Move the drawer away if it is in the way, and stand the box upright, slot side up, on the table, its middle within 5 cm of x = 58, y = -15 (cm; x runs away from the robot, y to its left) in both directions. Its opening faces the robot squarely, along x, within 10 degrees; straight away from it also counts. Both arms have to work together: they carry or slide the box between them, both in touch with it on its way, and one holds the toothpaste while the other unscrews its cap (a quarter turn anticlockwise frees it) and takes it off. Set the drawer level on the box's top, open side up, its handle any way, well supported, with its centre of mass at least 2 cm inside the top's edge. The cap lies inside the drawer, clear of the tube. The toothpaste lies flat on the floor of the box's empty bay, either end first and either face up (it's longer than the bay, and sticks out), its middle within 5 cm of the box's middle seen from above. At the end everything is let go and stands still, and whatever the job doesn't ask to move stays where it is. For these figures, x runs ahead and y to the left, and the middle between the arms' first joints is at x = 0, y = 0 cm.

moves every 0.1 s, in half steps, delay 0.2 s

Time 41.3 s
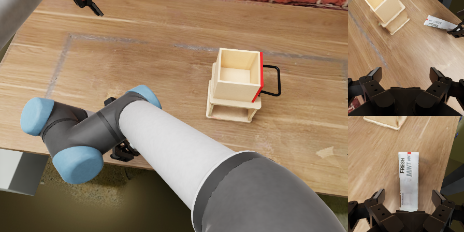C566 R474672311556582513523500403085 L464612377542590488430524433085

hold
R500510500500500500495
R500522500500500500495
R500530498500500500489
R502532498500500500494
R502526498500500502489
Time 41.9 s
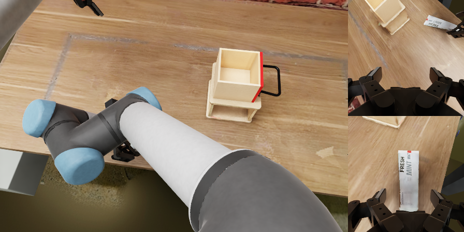C566 R474674311556582513523500403080 L464612377542590488430524433085

R502522498500500502495
R502514500500500500489
R502510500500500500494
R502506500500500500489
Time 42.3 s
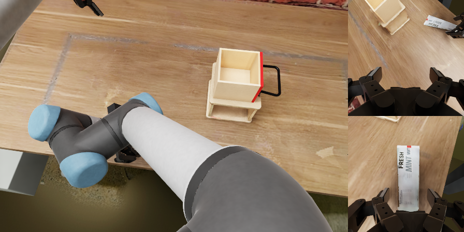C566 R474679310555582514523500403069 L464612377542590488430524433085

R502504500500500500495
R502502502500500500495
hold
R502500502500500500460
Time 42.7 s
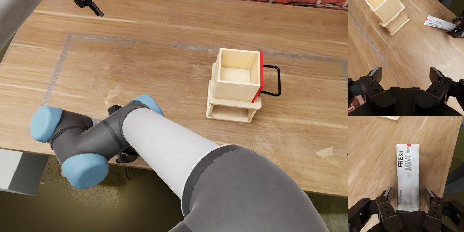C566 R474680310556582514523500403058 L464612377542590488430524433085

R502498502500500500460
R502498502500500500460
R502498502500500500460
R502498502500500500466
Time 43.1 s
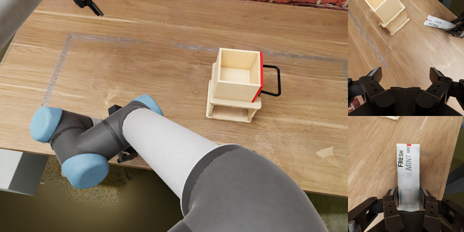C566 R474680310556582514524500403038 L464612377542590488430524433085

R500498502500500500466
R500494500500500500466
R500492500
R500486500
